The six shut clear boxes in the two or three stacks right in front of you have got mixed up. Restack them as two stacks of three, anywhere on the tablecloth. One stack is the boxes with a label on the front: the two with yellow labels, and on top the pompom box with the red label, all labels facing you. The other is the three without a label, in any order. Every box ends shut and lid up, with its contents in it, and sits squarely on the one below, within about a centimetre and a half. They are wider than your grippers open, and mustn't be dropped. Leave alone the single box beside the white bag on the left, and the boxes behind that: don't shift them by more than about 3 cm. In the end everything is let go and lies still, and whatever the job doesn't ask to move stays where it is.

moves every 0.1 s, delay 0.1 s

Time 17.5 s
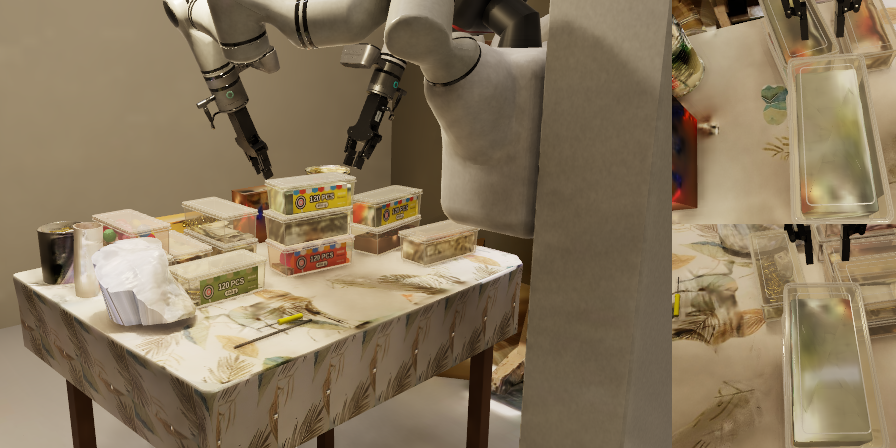C515 R508566605463590478446499584030e585514623 L466565578530590533553513416030e467500507

R499533497 L503536499
R500520497 L502523499
R497513496 L505515502
R491513495499501501500 L508515506500500499500
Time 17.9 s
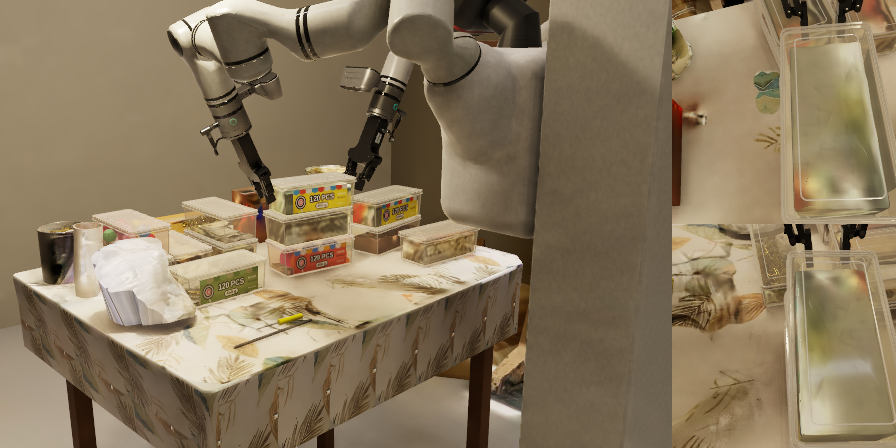C515 R508576604464591478446499584030e586520621 L467575578530590532553512416030e468506506

R489509492498500501500 L512510505500501498500
R488500491498500502500 L513501506501501498500
R491489493 L510490505
R492481493498499502500 L509483505502501498500
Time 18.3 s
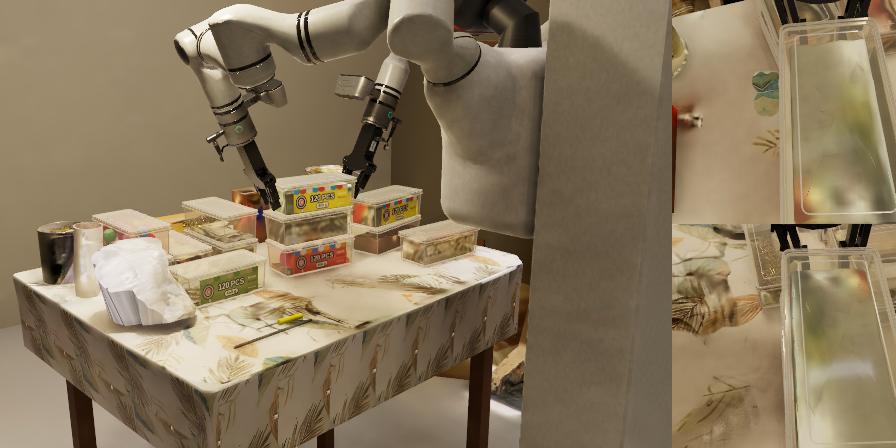C515 R505579603464591478447500585030e585521619 L469578579530590532553512416030e468507507

R492474493498499503500 L508476506502501498500
R493473495499500503500 L510473507503501497500
R494481495499499503500 L510481507503502497500
R493489494499499503500 L510490506502502498500
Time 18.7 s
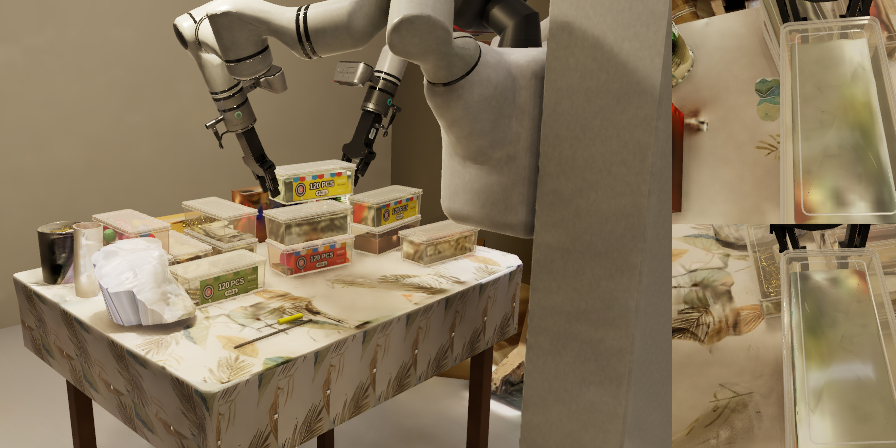C515 R505572603464591478448500585030e583518620 L469572579530590532554512417030e468504507

R494493494499499503500 L510494506502501498500
R493493494499499503500 L510494506502501498500
R493494494498499503500 L509495506502501498500
R493494494498499503500 L509495506502502498500
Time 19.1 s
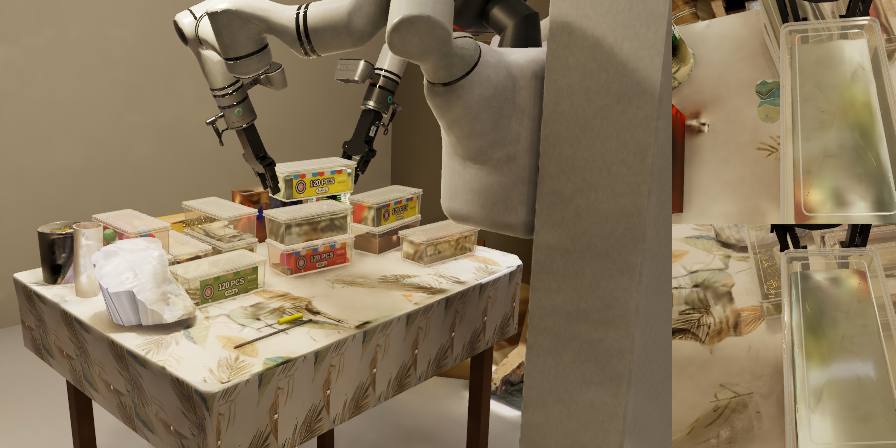C515 R505572603464591478447500585030e583518620 L469571579530590532554511417030e468504507

R493494494498500503500 L509495506502502498500
R493494494498500503500 L509496506502501497500
R492493494499499503500 L509496506502501497500
R493494494 L510496506502501498500
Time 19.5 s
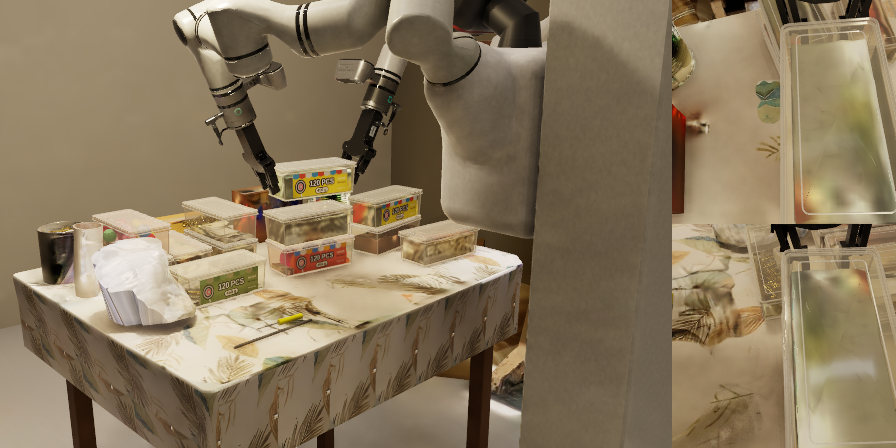C515 R505572603464590478447500585030e583518620 L469571579530590532554511416030e468504506

R496495487499499502500 L513496498502501498500
R497496479498498503500 L515497490503500498500
R499497469498497503500 L517498479502499497500
R501498463498497503500 L519498473502499497500
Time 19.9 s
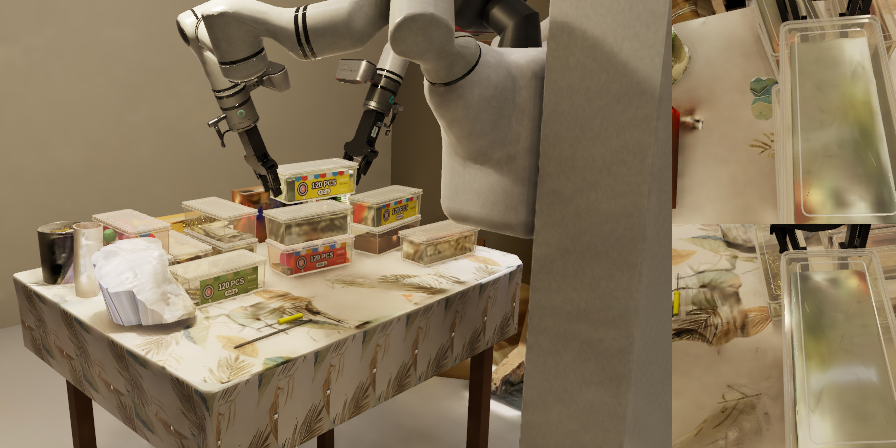C515 R507572597464591477447500585030e583519620 L471572573529590532555512417030e466506498

R500498466498496503500 L519498475502499497500
R501500467498496503500 L519500476503499497500
R502502464498497503500 L520502474503499497500
R502503461498497503500 L520504471502499497500
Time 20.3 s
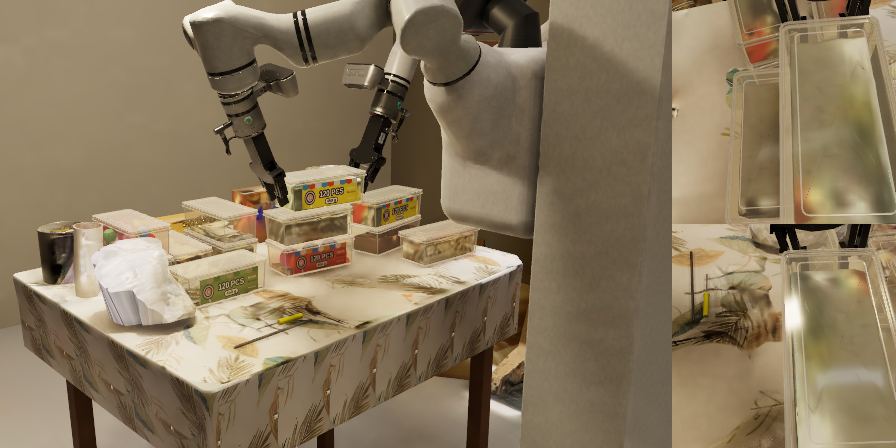C515 R509574587465591476444500583030e584523618 L474573562528590533557512419030e466508486

R499500474498497503500 L516501485502499497500
R498508479498497502500 L515509490502499496500e507513483
R498518477499498502500 L516518488503500497500
R499522470498498503500 L516526482502499497500
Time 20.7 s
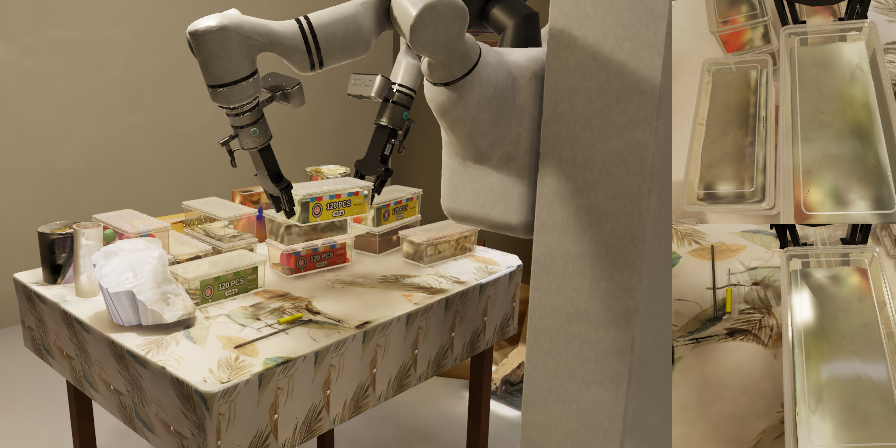C515 R512580578467591476441500581030e584528615 L478579552527590534559512420030e468512474

R496510479497498503500 L513514491502499497500
R495513484497499503500 L511517496
R495523486498499503500 L511525498
R497528483497499503500 L513532495
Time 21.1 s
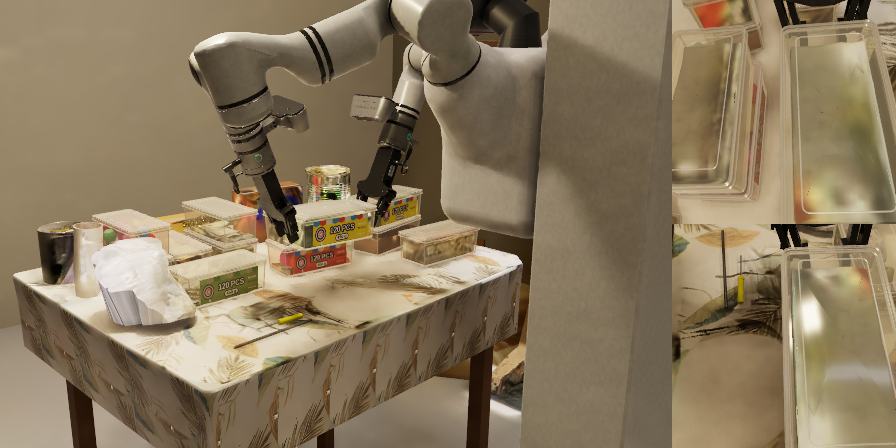C515 R514590573467591475440500580030e587534611 L479589547527590535560513421030e472518468

R495515487497500503500 L511519499
R494513489497500503500 L511516501
R493515490498499503500 L509518502
R495515489498499502500 L511519501
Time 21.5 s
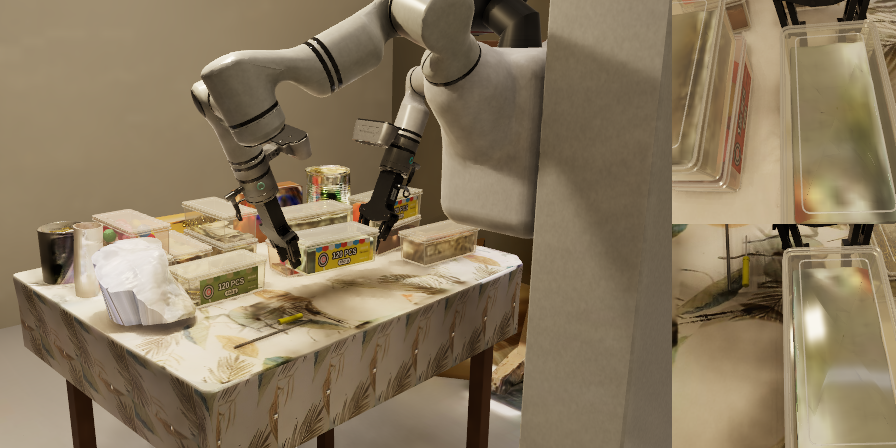C515 R514598572466591475440500580030e590538609 L480597545527590535560513421030e474522467

R494510489498500503500 L510514502501499498500
R494507490498500503500e502500501 L510511503
R493503491498499502500e500497504 L509506504
R493500494498499503500 L509503506502500498500
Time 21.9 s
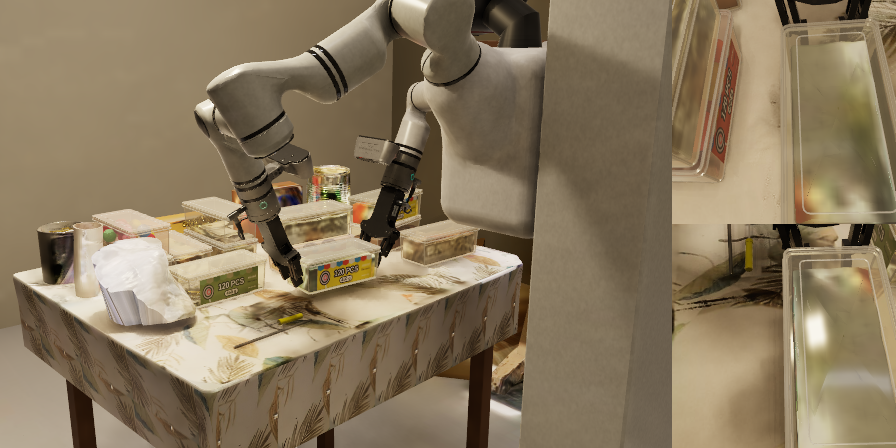C515 R514605570467591475439500579030e591540607 L480604544527590534561512421030e476525466

R493500493498500503500 L508504505502501498500
R493501493498500503500 L509504506502501497500e505509502
R493501493498500503500 L509504505502500497500e505509502
R494501492497500502500 L510504505
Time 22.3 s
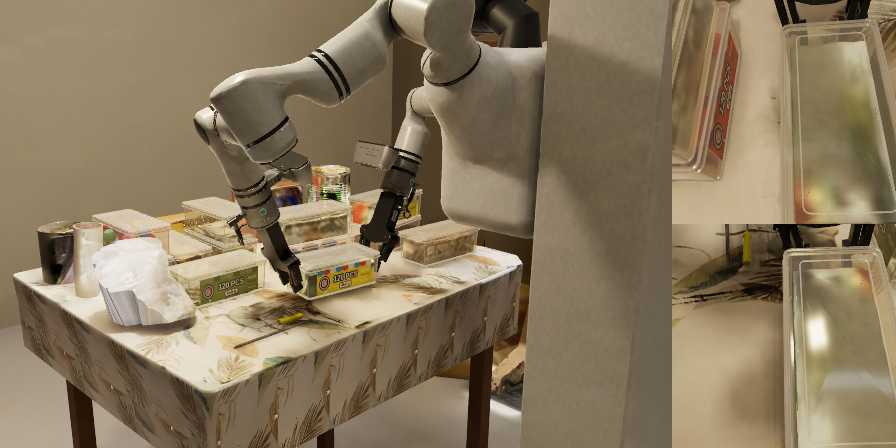C515 R514607571466591475439499579030e592540607 L480607544527590535561512421030e477527467

R493501492497500502500e499497503 L509504505
R493498492498500503500e498496504 L508502505
R493495493498499503500 L510499505
R493494493498499503500 L510498505
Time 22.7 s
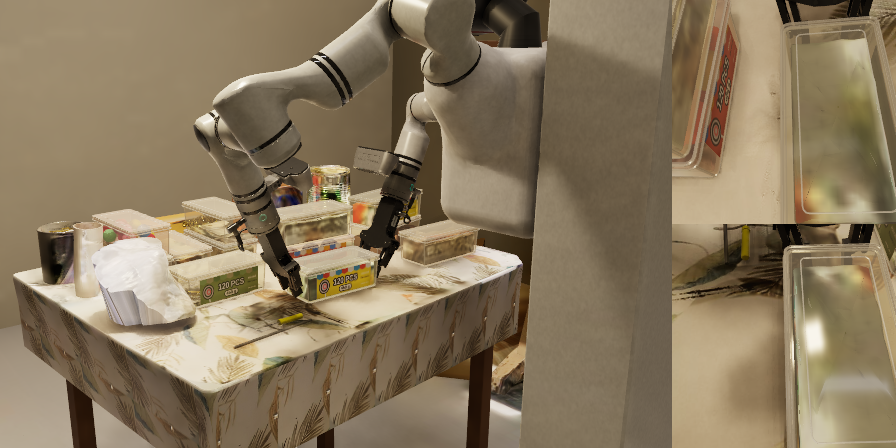C515 R514610570466591474439500580030e592539608 L480608544527590535561512422030e478529467

R493494493498500502500 L510498505
R493494493498500502500 L510498505
R494494493498499503500 L510498505
R494494493498499503500 L510498505
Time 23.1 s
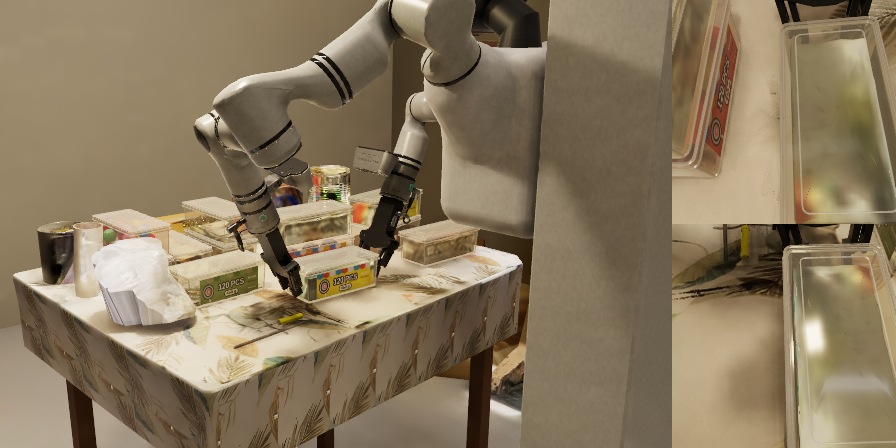C515 R514610570466591474439500579030e592539608 L480608544527590535561512422030e478529467

R494494493498500502500 L510498505
R494494493498500502500 L510498505
R497495495 L506499502501501498500
R501495498499500501500 L503500500500501499500
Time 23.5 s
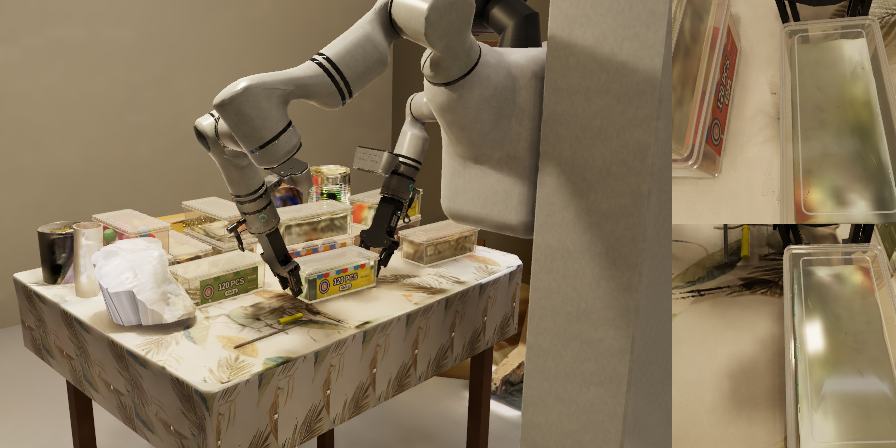C515 R514610570466590474439500579030e592539608 L480609544527590535561513421030e478528467

R503497501 L499500497499500500500
R506499504501500499500 L496501495
R508490506 L494491494
R508481507 L493481493
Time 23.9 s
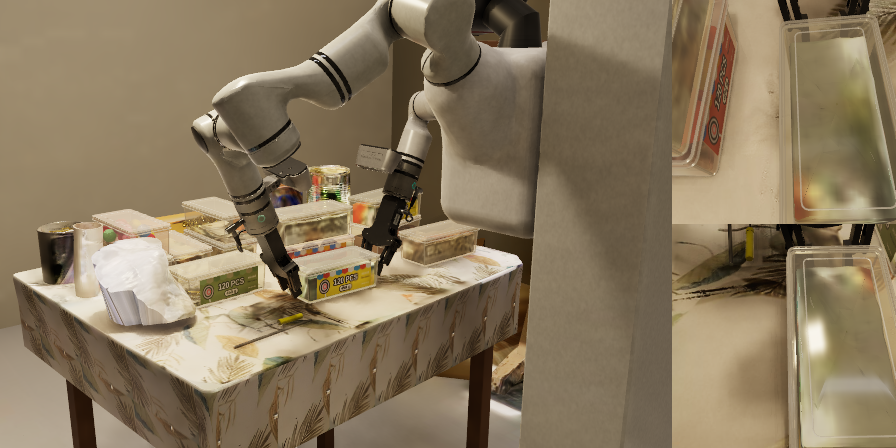C515 R516608570466591474439500579030e593538609 L480608543528590535560512421030e478527467

R505468509 L496467499500499501500
R505460511 L499458502
R507458522501498501500 L506456515500499503500
R512461532502497501500 L511460524499498504500
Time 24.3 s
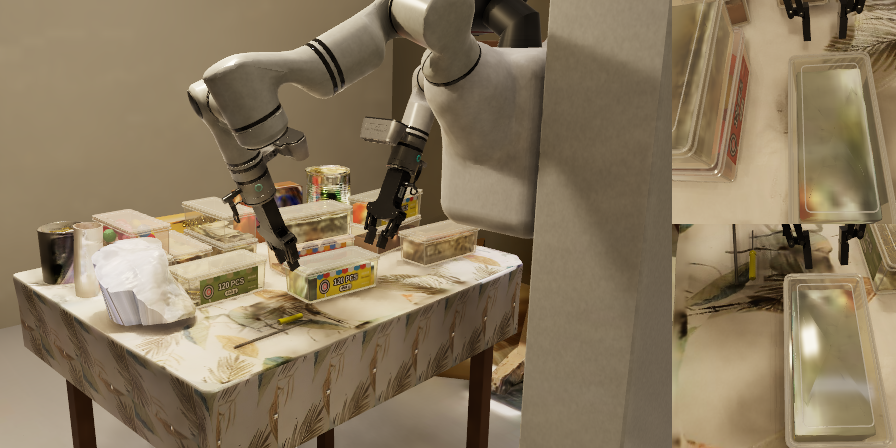C515 R518594574466590474438500579030e593533614 L479594544527590535562512423030e474522466

R513472537502498501500 L514470528500500504500
R512480534502498501500 L512479526501499504500e493499523
R512484533501499500500 L513484524500499503500e495501524
R512487534501499500500 L515488527500499502496
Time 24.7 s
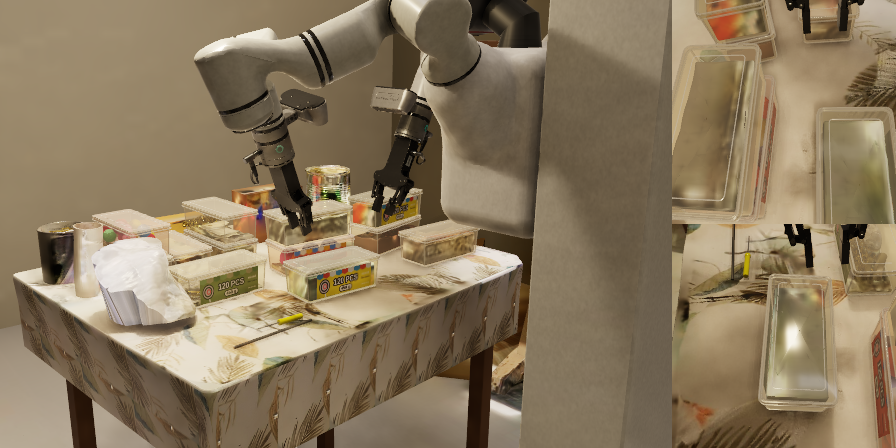C515 R522583587465590474435497576030e598525621 L485582554521591535565514425030e470518474

R513491535501499500500 L516490529501498503500
R514493535501499500500 L517492528501498503500
R513495535501499500500 L517495528500499503500
R513498536501498500500 L517498529500499503500
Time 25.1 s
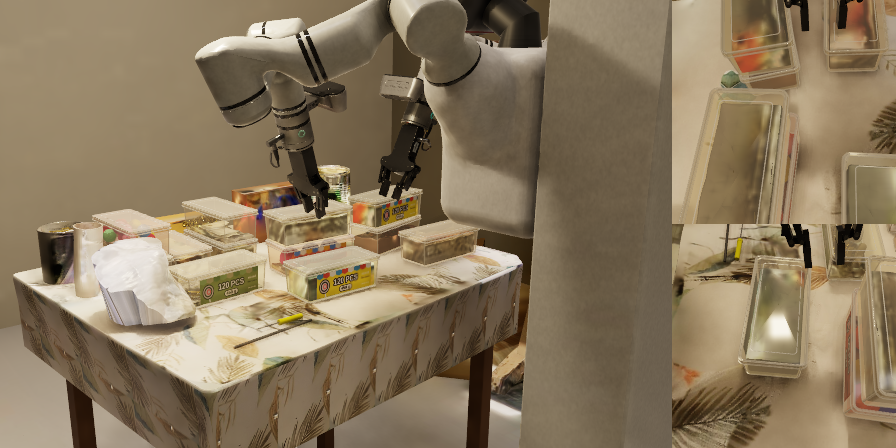C515 R526579600465590474432495573030e605521625 L491579566516592537568516428027e469518486

R514499535501499500500 L517499530500499502500
R514498535501499501500 L517499529500498502495
R514498535501498501500 L517499530500498503495
R513499535501499500500 L518500529500498503500
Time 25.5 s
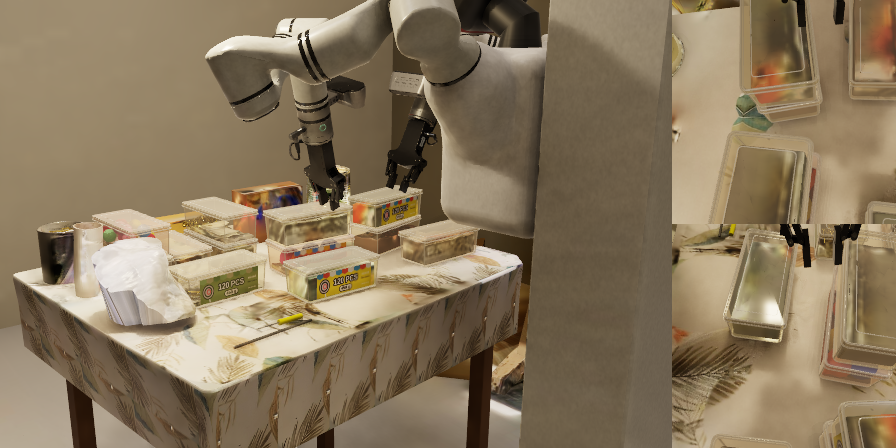C515 R532578616465590474428492569030e610517627 L498578580511592537570519431023e471518502

R513499534501499500500 L518499529500498503500
R513498534501499501500 L518499529500498503500
R512497534501499501500 L518499530500498503500e518501533
R508498520 L511500517e512503519
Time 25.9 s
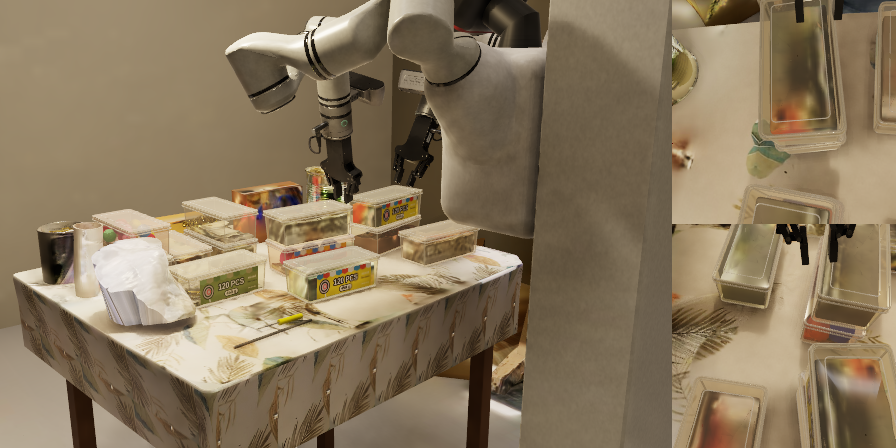C515 R537578630465590475426490567030e612515628 L504578592506593537572522434023e476517515

R506498516501500500500 L511500514500500501495
R507498519501498501500 L508501516500498501495
R507498521 L511500518
R505497516 L509500514500499501500
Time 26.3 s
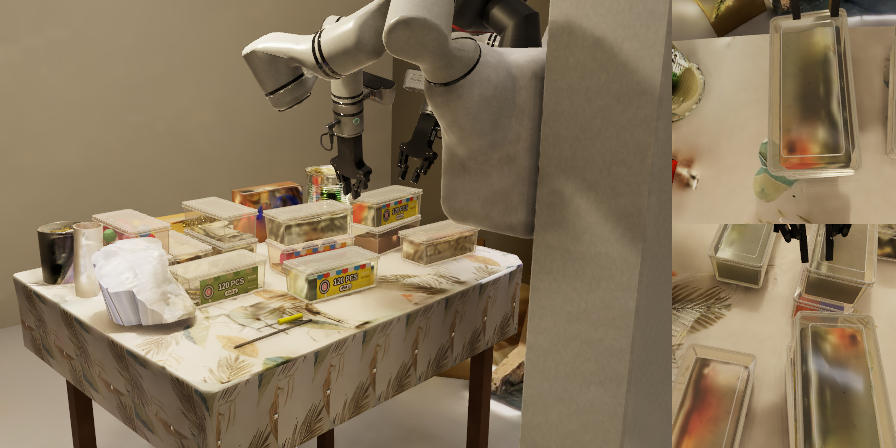C515 R539578636464590475426489566030e611513628 L507578597505593537573522435019e480517522

R504497513500499500500 L508499511
R503498509 L505500507
R502498507 L503500506500499501500
R503498506 L503500506
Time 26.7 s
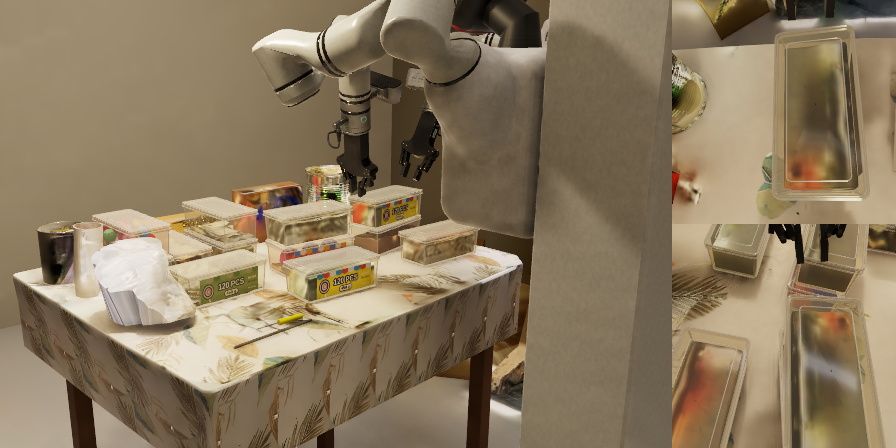C515 R541578641465590475425489565030e610511629 L510578602503593537574523437019e483516527

R503498507501500500500 L504500506
R503499507 L503501506
R503499508500499501500 L503500506501500501500
R503499508 L503500506
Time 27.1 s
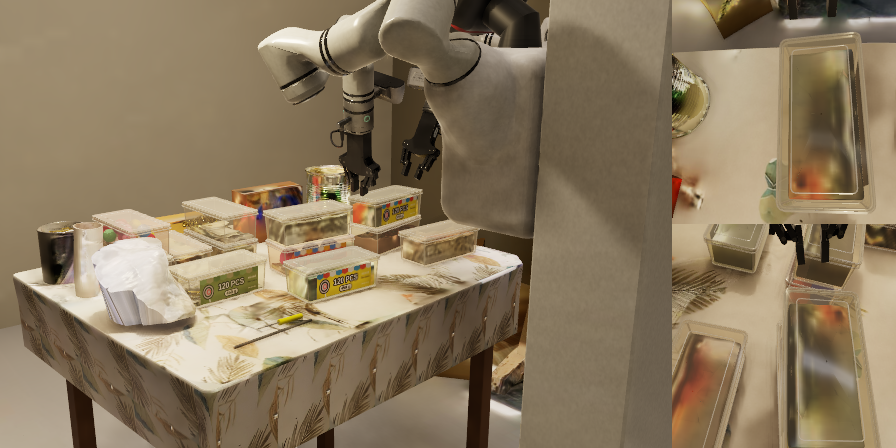C515 R541578644464590475424488564030e609510629 L511578604502593537574523437019e485515529

R501498504 L502500503
R500497501
R501498500
hold
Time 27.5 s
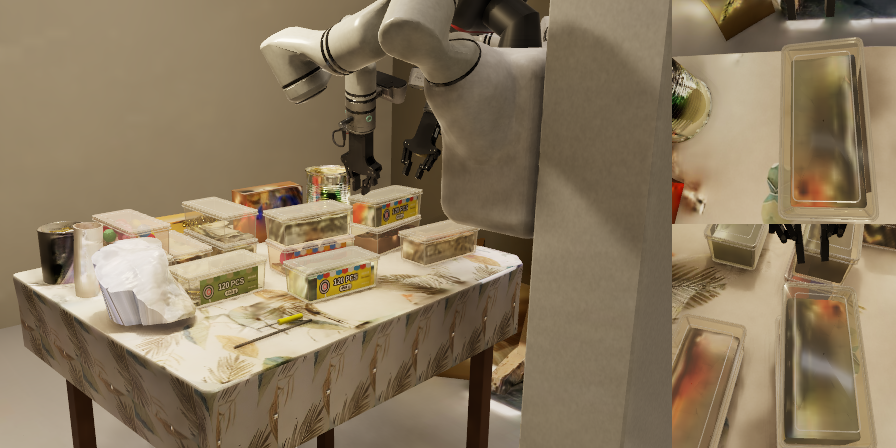C515 R542578645464590475424488564030e609510629 L512578605502593537574524437019e485515530

hold
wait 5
R501505497500502500500 L499506500500501500500
R502511495500504500500 L497511499500503500500
R502523497 L498523498
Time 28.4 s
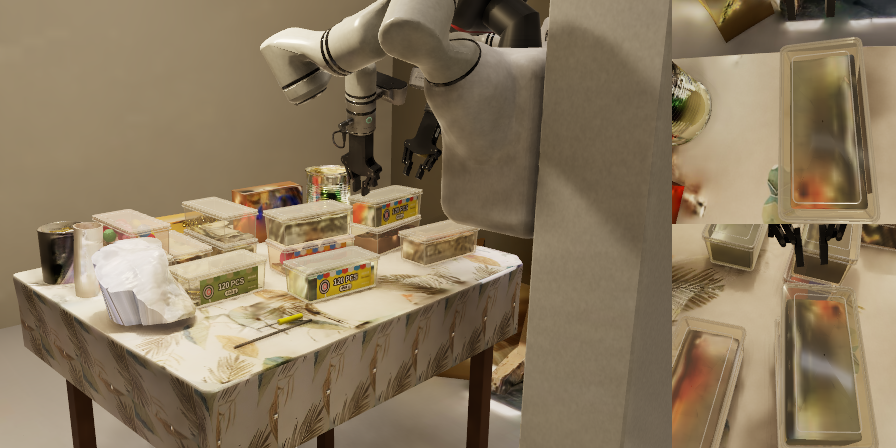C515 R543579644463590476426488566030e610512629 L511580605502593538572525435019e486516529

R500532498 L499531499
R498532496 L503532500
R496528494 L504528503
R494518492 L507520506
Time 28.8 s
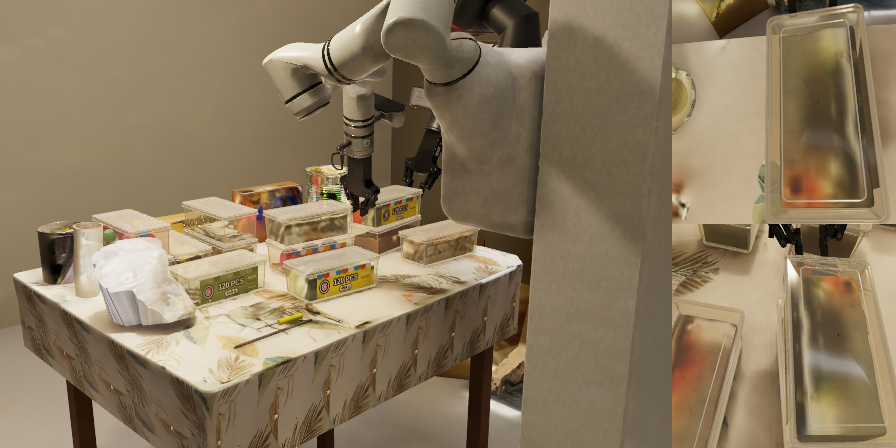C515 R542589643463590476427488567030e611516627 L511590605502593538572525435019e487521527

R493511490499500501500 L508513507500501499500
R491504490498499502500 L510505509502501498500
R491500489 L511500509
R492491491 L509491507
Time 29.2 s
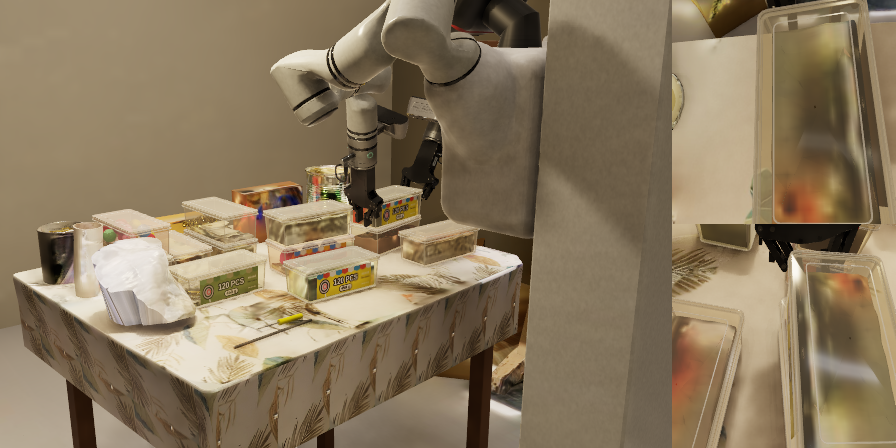C515 R541593641463590476427488567030e610519626 L513595607503593538572524435019e489523528

R492484491498498502500 L509482506502502498500
R493477493498499503500 L509475507503502498500
R492474492498499503500 L508473507503501498500
R493484492498498502500 L509481507503501498500
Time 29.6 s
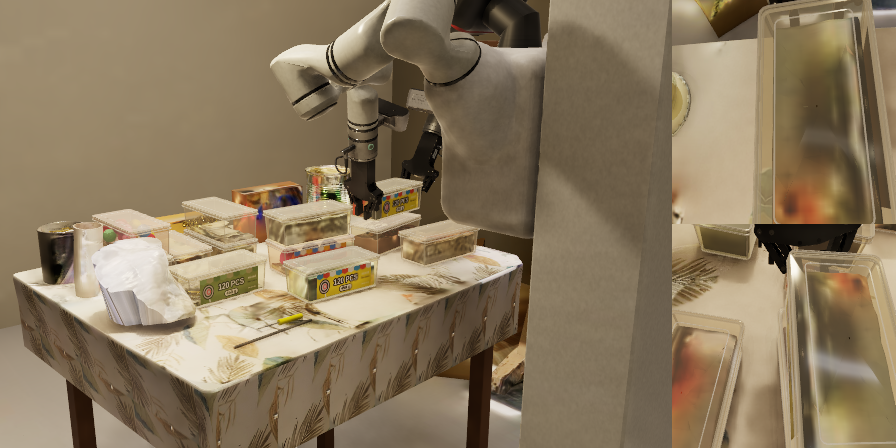C515 R541587641463590476428488568030e611517627 L513589607502593537572524435018e489521530

R492493493 L509490507502502498500
R492496492498499502500 L509495506502502498500
R492496491499499502500 L509495506502501498500
R492496491499498502500 L509495506503501498500
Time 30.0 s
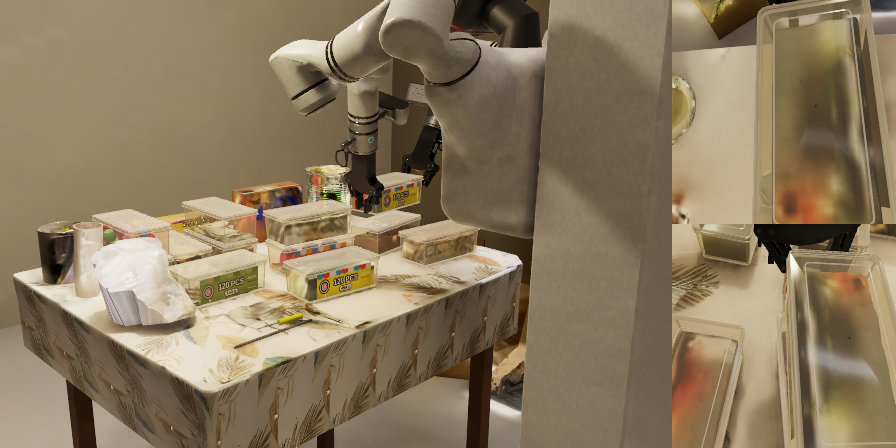C515 R541586641463590476427488568030e611516627 L513588607502593537572524435018e489519530

R492497493498498502500 L509494507503501498500
R492497493498499502500 L509494507503502497500e498496501
R492497492498499503500 L509495507502502497500
R492497492498498503500 L509495507502501498500
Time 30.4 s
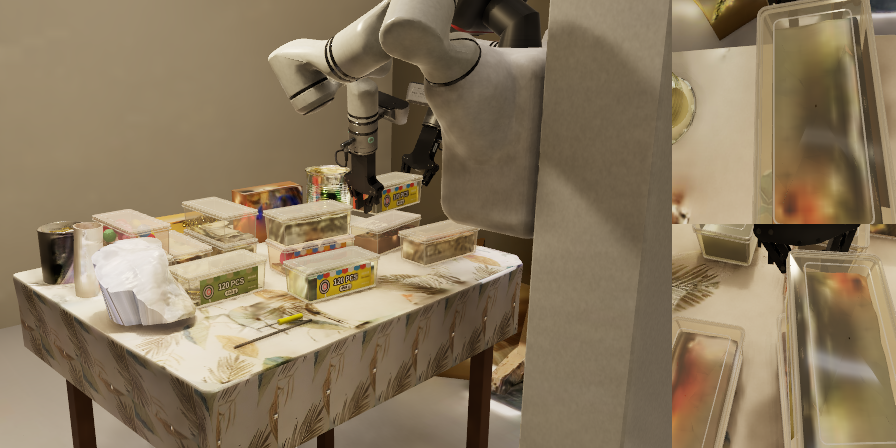C515 R541586641463590476427488568030e611515627 L513588607503593537572524435018e488519530

R492497492498498502500 L509495507503501498500
R491488490 L508487505503502498500
R491481488 L508479503502502498500
R487471479499500503500 L503469495502502498500
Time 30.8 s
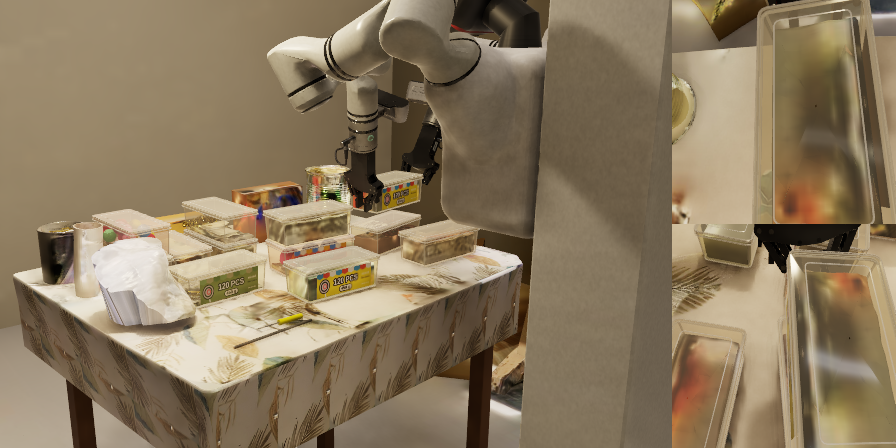C515 R541584640464590475427489568030e611515628 L513586607503593537572524435018e487518529

R484465470499500503500 L499463487503503498500
R481475464499499503500 L496474480503503497500
R480487460498500503500 L495487476503503497500
R481493462498500503500 L496492478502503497500
